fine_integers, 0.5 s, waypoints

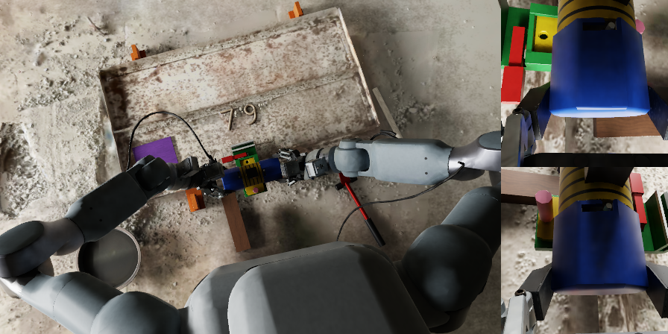R 315 -67 118, 16 65 -74, 96 5 26, 69. L 304 71 119, -9 -65 -76, -98 -6 18, 69. Camera 140 43 1331, 16 -3 -99, -21 -98 0
31488,-6697,11751,-17389,-20214,-9130,6935,30410,7053,11865,18752,-16456,5082,6943

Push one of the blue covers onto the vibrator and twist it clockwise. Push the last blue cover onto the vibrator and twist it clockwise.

31395,-6437,11773,-17634,-19084,-7307,2805,30564,6816,11865,18792,-17479,6626,2878
